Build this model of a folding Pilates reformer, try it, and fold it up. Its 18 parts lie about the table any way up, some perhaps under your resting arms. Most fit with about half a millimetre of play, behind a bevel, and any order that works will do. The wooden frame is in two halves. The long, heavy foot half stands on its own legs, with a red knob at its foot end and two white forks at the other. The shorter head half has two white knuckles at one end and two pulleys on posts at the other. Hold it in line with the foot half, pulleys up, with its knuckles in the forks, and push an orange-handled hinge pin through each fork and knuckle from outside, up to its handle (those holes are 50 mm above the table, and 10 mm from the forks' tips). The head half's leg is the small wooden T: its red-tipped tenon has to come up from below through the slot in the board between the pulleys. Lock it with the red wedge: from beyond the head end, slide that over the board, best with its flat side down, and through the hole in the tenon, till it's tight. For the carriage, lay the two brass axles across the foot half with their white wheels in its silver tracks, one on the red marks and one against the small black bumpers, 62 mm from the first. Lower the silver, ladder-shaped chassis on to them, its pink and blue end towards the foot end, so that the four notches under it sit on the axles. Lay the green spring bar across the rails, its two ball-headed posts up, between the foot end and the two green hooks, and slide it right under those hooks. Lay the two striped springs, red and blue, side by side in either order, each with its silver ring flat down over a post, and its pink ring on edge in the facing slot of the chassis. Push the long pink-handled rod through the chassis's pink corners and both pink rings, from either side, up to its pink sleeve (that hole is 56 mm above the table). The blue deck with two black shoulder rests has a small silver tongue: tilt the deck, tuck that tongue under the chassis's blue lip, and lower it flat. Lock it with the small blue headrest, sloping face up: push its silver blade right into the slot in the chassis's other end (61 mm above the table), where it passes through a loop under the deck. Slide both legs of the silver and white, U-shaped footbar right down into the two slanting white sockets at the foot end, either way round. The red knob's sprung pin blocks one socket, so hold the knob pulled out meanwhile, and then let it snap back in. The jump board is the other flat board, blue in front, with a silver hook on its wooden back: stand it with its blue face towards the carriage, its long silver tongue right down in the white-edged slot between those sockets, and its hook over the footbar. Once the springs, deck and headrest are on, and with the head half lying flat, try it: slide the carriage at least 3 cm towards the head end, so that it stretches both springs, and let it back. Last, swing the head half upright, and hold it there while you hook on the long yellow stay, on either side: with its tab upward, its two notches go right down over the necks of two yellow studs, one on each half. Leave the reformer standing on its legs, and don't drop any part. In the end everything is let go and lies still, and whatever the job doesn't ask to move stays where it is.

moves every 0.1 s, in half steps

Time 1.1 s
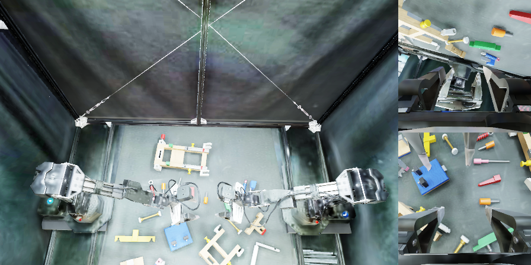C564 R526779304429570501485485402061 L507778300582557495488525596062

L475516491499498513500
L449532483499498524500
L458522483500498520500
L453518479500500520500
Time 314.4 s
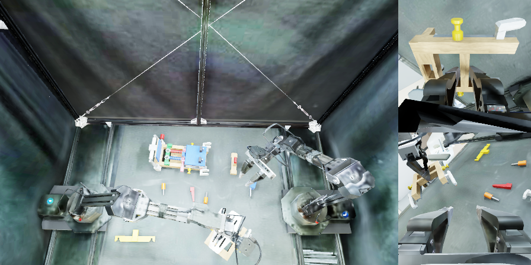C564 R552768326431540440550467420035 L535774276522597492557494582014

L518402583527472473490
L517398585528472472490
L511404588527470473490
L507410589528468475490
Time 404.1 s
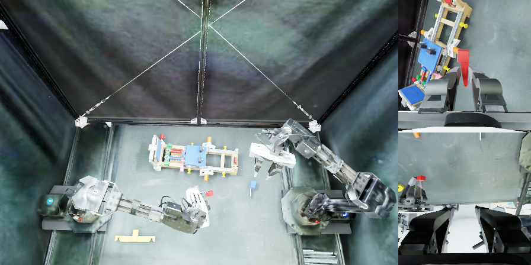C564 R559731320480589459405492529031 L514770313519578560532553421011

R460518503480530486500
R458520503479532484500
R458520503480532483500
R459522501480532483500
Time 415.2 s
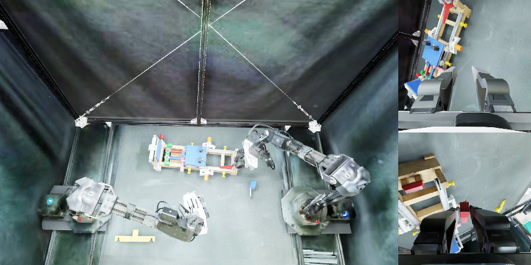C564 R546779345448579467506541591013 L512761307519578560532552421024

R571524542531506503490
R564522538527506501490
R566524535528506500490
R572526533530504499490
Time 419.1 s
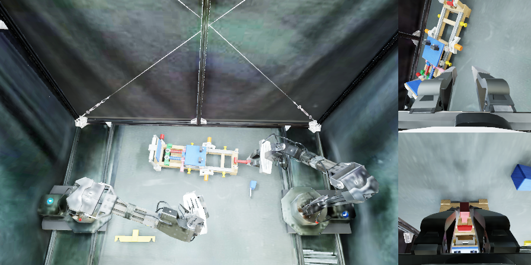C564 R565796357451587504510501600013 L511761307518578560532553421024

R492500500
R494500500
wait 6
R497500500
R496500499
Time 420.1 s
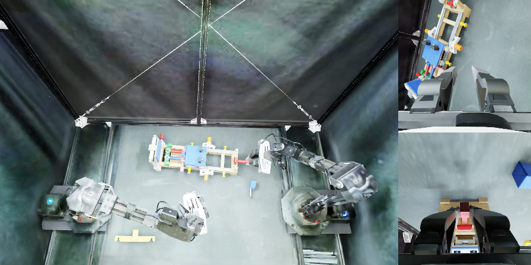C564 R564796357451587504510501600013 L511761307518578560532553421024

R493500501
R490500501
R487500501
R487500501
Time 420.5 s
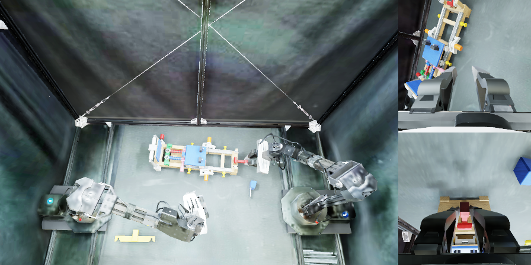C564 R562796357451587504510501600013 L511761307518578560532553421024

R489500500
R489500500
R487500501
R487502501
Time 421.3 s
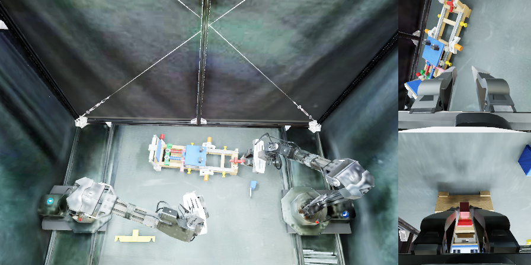C564 R558796358451587504510501600013 L511761307518578560532553421024

R487500501
R487500501
R487498501
R487500501
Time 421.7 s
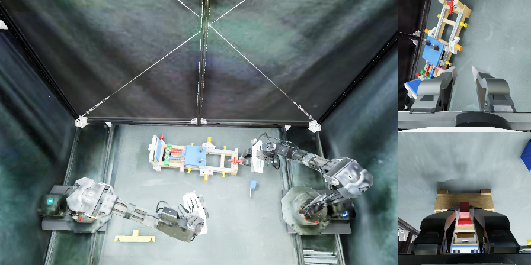C564 R556796358451587504510501600013 L511761307518578560532553421024

R490498501
R492500500
R500500500
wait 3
R503502497
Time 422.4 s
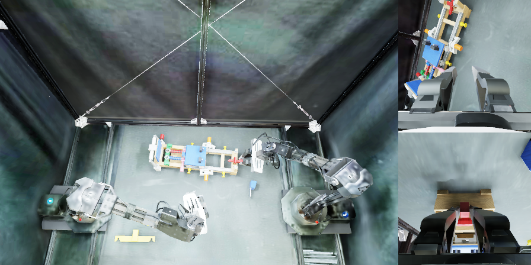C564 R556796358451587504510501600013 L511761307518578560532553421024

R506504494
R504504496500500500516
R506504494499500499516
R504504496499500499513
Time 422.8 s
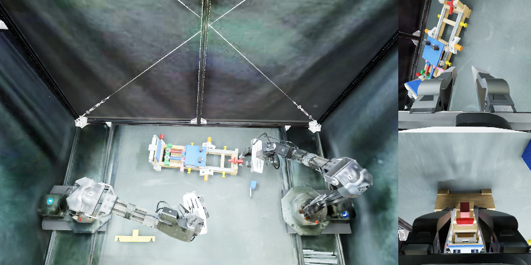C564 R556796358451587504510501600027 L511761307518578560532553421024

R504504496
R504502496
R504504496
R504502496
R504504496
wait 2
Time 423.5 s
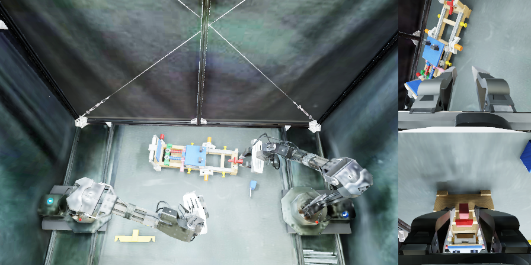C564 R556797358451587503510502600028 L511761307518578560532553421024

hold
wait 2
R504488501 L480500480487494493500
R507476501 L458496458476490487500
R517454500503498500500 L442494445469486486500
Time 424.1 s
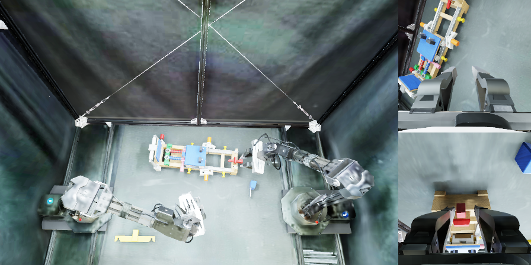C564 R557795356452588502509502600028 L507761303519582554538544419024

R527440501506496500500 L435494438467484484500
R521452504 L453498453476490490500
R513468496508486497500 L452498458476490493500
R507480487511474494500 L443504455472484491500
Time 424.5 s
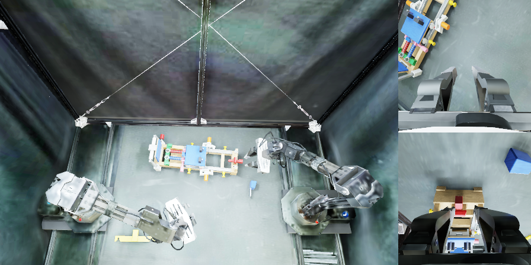C564 R561789355454589501503500600028 L498761295521588542548528417024

R501482490510476496500 L453502462477488491500
R496488487511472497500 L449504458477488494500
R492492483513466496500 L439506453472484494500
R492494486511472497500 L452504460476488496500
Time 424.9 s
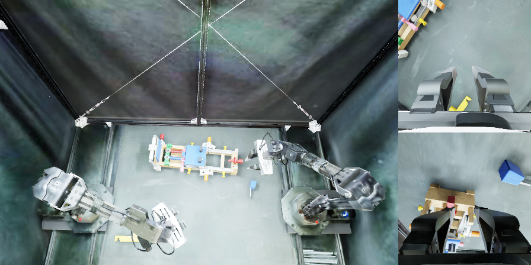C564 R562789351457590498486495599028 L489760289523592531556513418024

R493494484511472497517 L448504459476488496500
R494494483513466496517 L438510458473482499500
R494494486511472497510 L451506462477486497500
R496496484511472497500 L445508462476486499500
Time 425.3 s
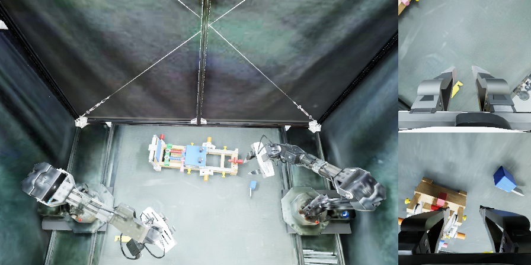C564 R562789348460591496469491595045 L480760283523595520564501423024

R494496483511466497500 L436512462472482500500
R496498484508472497500 L449510466477486500500
R497498483510472496500 L445514465477484503500
R500500483511466494500 L435516463473480504500
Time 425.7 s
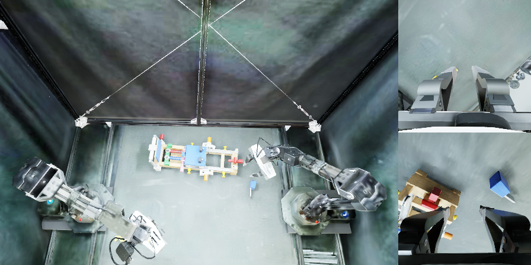C564 R562789345463593494453487587045 L471761278523597508571489431024

R497496486508472497500 L448512467479484504500
R499498484508470497500 L445514467477484506500
R500498483511466497500 L435518466473480507500
R499496487510474499500 L449516472477484506500
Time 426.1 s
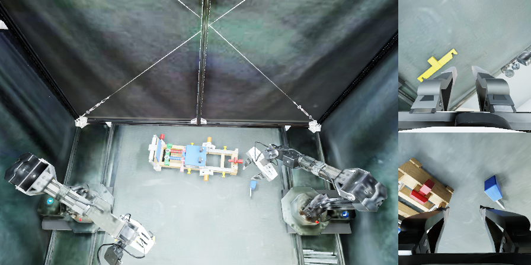C564 R563790342467594492438485577045 L461762273522598497578481441024

R500500483510470496500 L456514476482486507500
R503502480511464494500 L455516475482486507500
R506502477511456494500 L466514480486490506500
R506502477511456494500 L483512486493496504500
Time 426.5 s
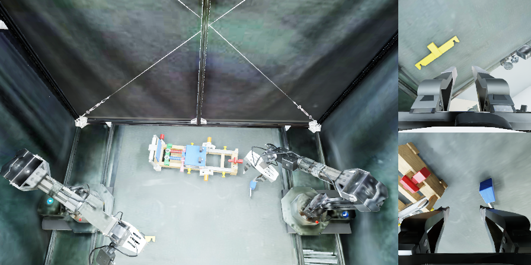C564 R564790338472595491422483560045 L455762271521597490582477448024

R507500479511456494500 L493512493497496506500
R507500479511456494500 L496512493
R507500479511456494500 L497512494
R508502480511456494500 L497512494
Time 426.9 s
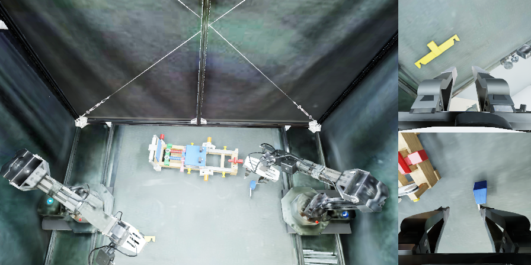C564 R565791335478597490409483537045 L455763270521597489583477449024

R508500480511456494500 L499508493
R510502482511456494500 L499508496
R510502484510456496500 L499504499
R510500484508456494500
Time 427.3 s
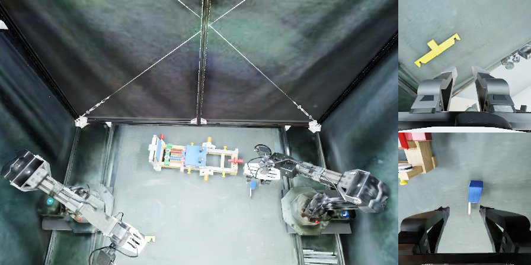C564 R568792331484598490402485511045 L454764270519597489583478449024

R510500487508456494500
R508498486511456494500
R510498487510456493500
R511500489510454493500
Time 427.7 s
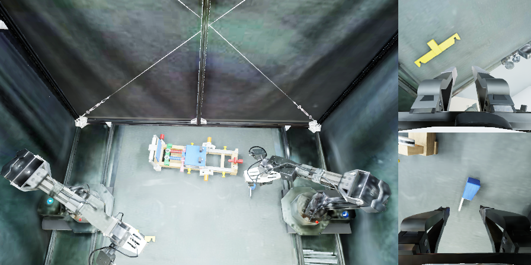C564 R570792329491599492402489483045 L454764270519597489583478449024

R511498489508454494500
R510498490508456494500
R508498492508456494500
R511498492508456494500
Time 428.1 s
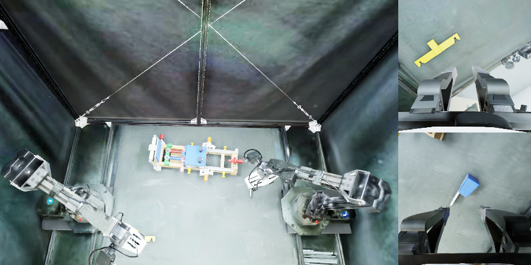C564 R572792327496600495410494458045 L454764270519597489583478449024

R510498493508456494500
R510498493508456494500
R506498497506470494500
R501498499504486499500
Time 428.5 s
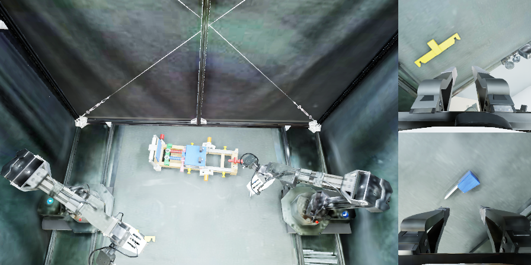C564 R574792326501600498420499439045 L454764270519597489583478449024

hold
R496498501
R496498501
R497498500
R497498500
hold
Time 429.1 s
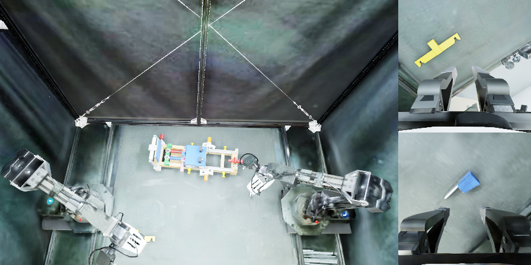C564 R574792326500600499421500438045 L454764270519597489583478449024

hold
hold
R500502500501484499500
R506502500503470494500
R507506496506460492500
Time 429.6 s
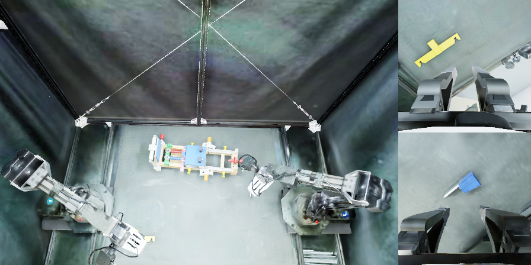C564 R574792326501600501429501429045 L454764270519597489583478449024

R508508497506458489500
R507508499506458489500
R510510499506460489500
R507508499506458489500
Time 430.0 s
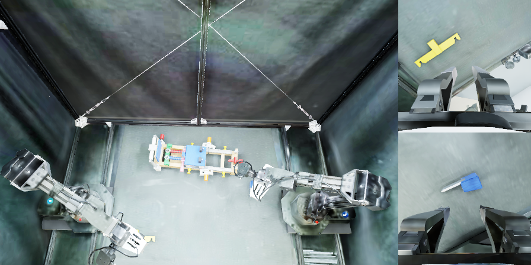C564 R575792326506600506451508413045 L454764270519597489583478449024

R508510500504458487500
R508510500504458487500
R508510500504460487500
R507508499504458487500
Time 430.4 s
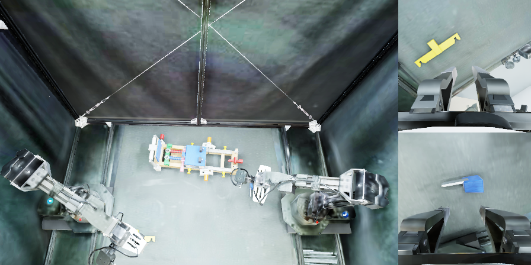C564 R575793326509599511476513404045 L454764270519597489583478449024

R506508500504458487500
R508508500504458487500
R508508500504460487500
R506506500506460486500
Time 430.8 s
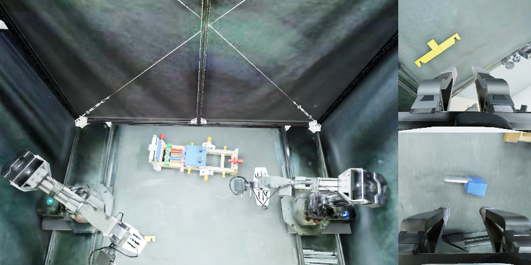C564 R575794326511598517503517401045 L454764270519597489583478449024

R504506501506458486500
R504508501504458484500
R504506501504460484500
R504506501504460484500
